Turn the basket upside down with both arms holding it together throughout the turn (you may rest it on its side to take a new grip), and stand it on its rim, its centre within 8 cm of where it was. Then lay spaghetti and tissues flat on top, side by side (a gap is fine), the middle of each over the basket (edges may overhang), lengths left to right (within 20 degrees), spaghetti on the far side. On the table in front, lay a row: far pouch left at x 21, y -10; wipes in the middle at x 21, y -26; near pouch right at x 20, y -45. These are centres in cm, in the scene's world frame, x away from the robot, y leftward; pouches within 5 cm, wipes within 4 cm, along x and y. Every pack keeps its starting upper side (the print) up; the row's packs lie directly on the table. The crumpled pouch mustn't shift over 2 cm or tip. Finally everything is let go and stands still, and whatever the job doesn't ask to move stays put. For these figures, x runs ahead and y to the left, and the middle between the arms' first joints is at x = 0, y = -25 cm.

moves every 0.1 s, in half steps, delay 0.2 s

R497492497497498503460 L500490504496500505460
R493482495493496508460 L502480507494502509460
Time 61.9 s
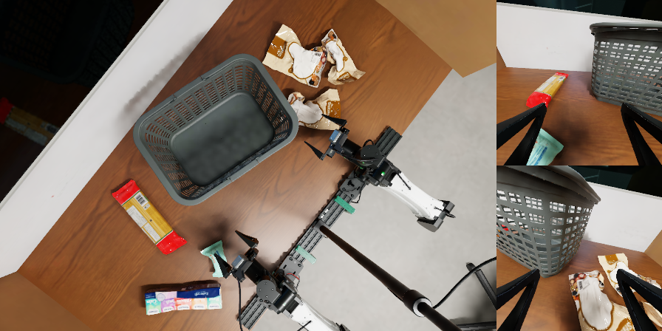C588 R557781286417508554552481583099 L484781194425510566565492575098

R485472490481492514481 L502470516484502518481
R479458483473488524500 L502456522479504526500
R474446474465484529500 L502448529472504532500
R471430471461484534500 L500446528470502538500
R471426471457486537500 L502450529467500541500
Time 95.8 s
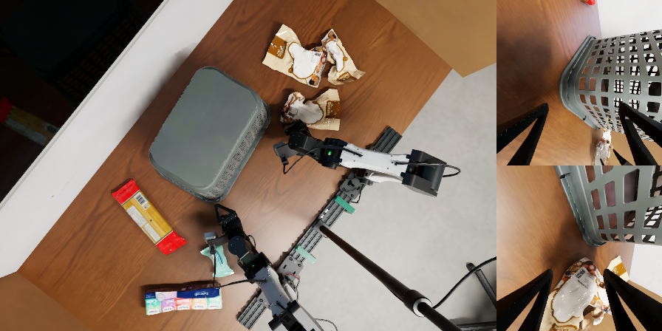C588 R540805289459581542457443570066 L475807215446549568494417555097

R516480534454512497500 L442490468462538547500
R511476537456512498500 L443490471464538548500
R508476540457510496500 L442486473463538550500
R505478541459510495500 L442486473464538548500
R506480543462510493500 L440486472463536550500
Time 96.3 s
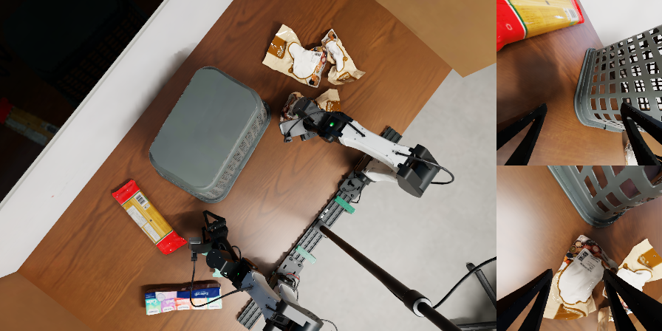C588 R548803298472594518467473591066 L462806208447552567520431569097

R507480542462512493500 L438484471463536550500
R511482543461514495500 L438486471463536550500
R513484544463514496500 L437488469461534549500
R514486542462516498500 L438488467461534549500
R514488540462516498500 L437490464461534549500
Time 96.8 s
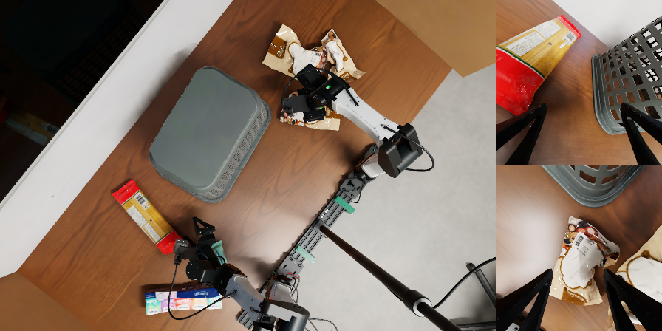C588 R553800307483598492481504598066 L449805201447553566546452575097

R515490538463518501500 L437492464464534548500
R507492526477510504500 L458492477470526538500
R505496521481508505500 L465496480473524535500
R505494515480508503500 L466498482475522531500
R506498517480510503500 L461500478476520529500
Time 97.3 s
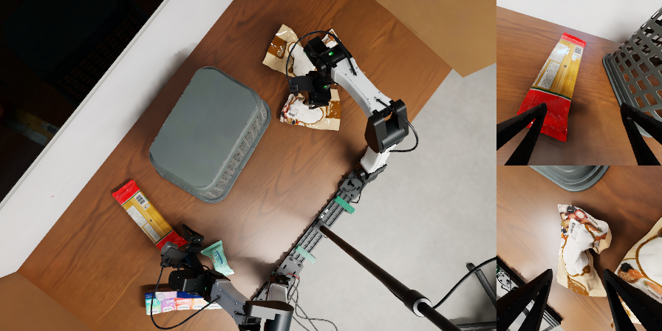C588 R558799314485595472495528596066 L439804196446553565564475573097

R505502515481508503500 L467498480479518526500
R501504509486504503500 L474500485482514523500
R498504506490502504500 L479504487486512520500
R499506504492502503500 L481506488486510518500
R499506502492502503500 L479504487488508519500
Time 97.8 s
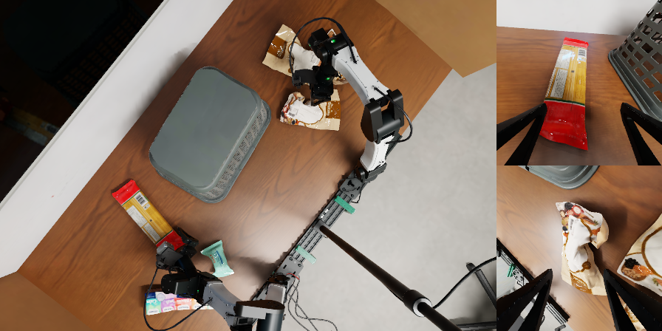C588 R560800316484591462502539592066 L434806194447554565571488569097

R501506503490504503500 L477502489488508519500
R499508502490504503500 L478502489487508516500
R499504504492502503500 L482498491490506513500
R497500501 L486492492493506512500
R495498502 L488492491494504510500
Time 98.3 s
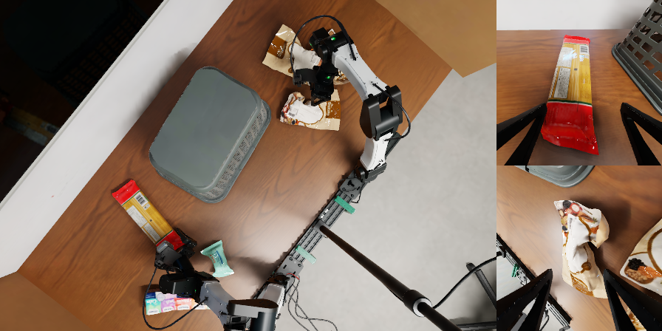C588 R561802316483589458504543590066 L432808193446554565574494567097

R495496502 L488492491494504510500
R495498502 L490494492494504510500
R497498501 L490494492494502510500
L491494494494502509500
L492494493494502509500
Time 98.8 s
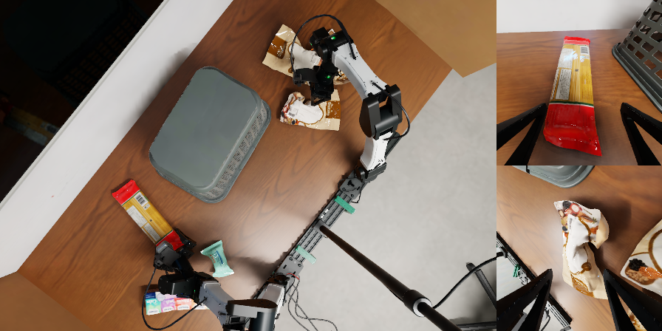C588 R561802316483589458504543590066 L431808193446554565575495566097

R497498501 L492494493494502509500
L492494493494502509500
R497498501 L492494493494502509500
L492494493494502509500
L492494493494502509500
L491494494494502509500
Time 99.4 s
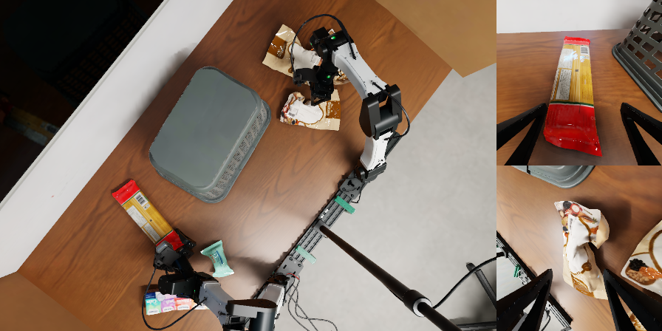C588 R560802316482589458505544590066 L431808193446554565575495566097

L493494495495502507500
L494496498
L494496498
L496496499
L496496499
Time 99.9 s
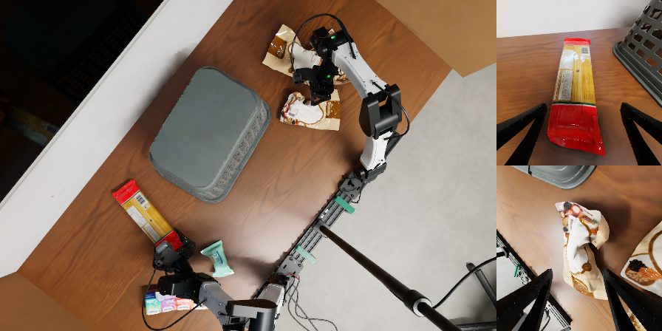C588 R560802316482588457504544590066 L431808192446553565576498565097

L496496499
L496496499
L496496499
L496498499
L497498497
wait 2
R500516489 L498516499498496499500
R500530478497500497500 L496532500
R496546466 L496550505497494497500
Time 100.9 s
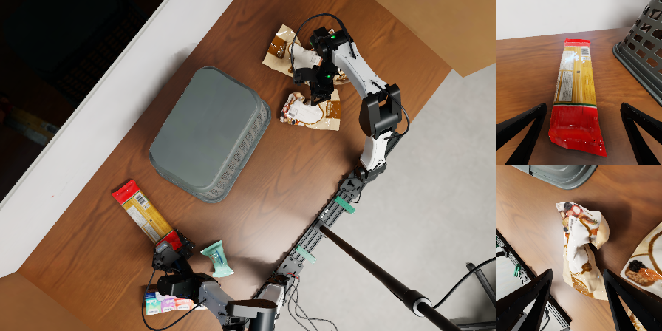C588 R560802316482589457503544590066 L430807192445553565576500565097

R491552458497498497500 L502566507497496492500
R488554454 L503568510497496490500
R485550451 L502568516499498491500
R489546453 L503562520500498494500
R490542455 L501556520500498494500
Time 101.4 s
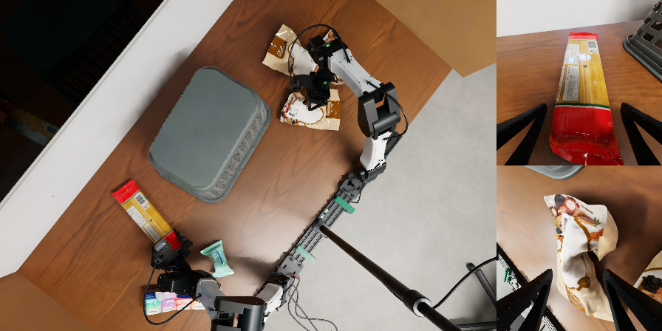C588 R559813312482589457502544590066 L427816192442553562574502567097

R495524464 L503538514500498494500
R496508473 L503522510502498494500
R497500481 L503512508
R497500481 L505512509
R497500481501500498460 L505512509500498494460
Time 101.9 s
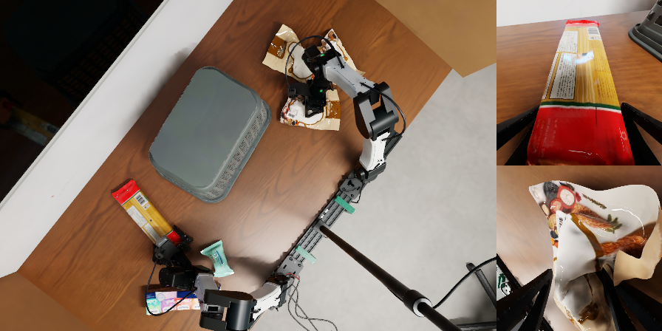C588 R558818309483588456503545589066 L426822194442553562574502567097

R498500482501500498460 L505512509500498494460
R498500484501500498460 L505512509500498494460
R500500485501500498460 L507512509500498494460
R500500485501500498460 L507512509500500494460
R500500485 L507512509500500494460
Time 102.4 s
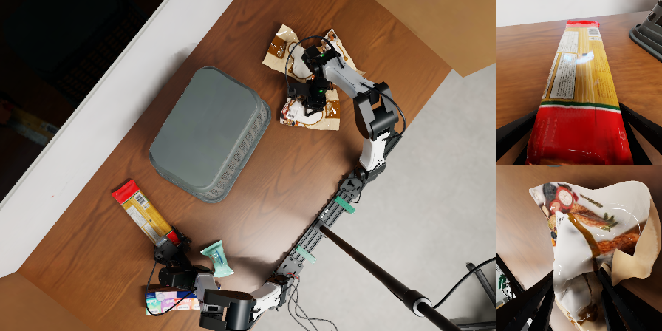C588 R558818309482588456503545589051 L426822194442553562574502567084

R500500485 L507512509
R500500485 L507512509
R500494489 L503494510503500499490
R499490491 L497478512503500503490
R499484497505498498490 L492454516506502511490
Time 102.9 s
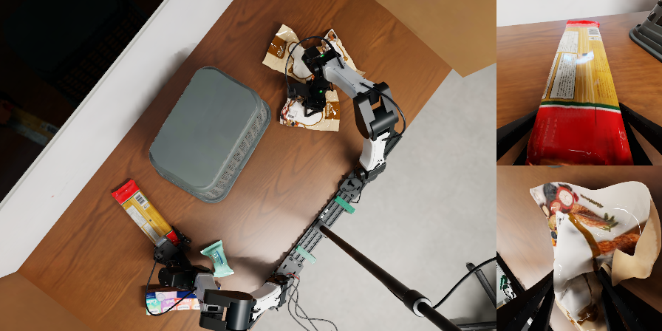C588 R558818308482588455503546589051 L426822194442553562574502567084

R499478502507500498490 L484428519510506519490
R498472506508500501490 L486400520511508526490
R496468509508500501490 L486370520513510531490
R496470509506500500490 L485366522513510531490
R496470511508500501490 L499352514514510529490
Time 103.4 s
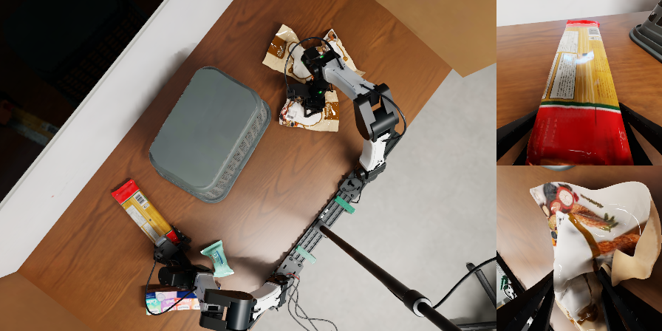C588 R557817307482588456503545589050 L426820194442553562574502568084

R493466517510500502490 L517352507512510524490
R493464517510500502490 L525358503511510521490
R493460517510500502490 L517350507512510524490
R496458511510500502490 L509348510511512526490
R496458511510500502490 L503354510512512529490
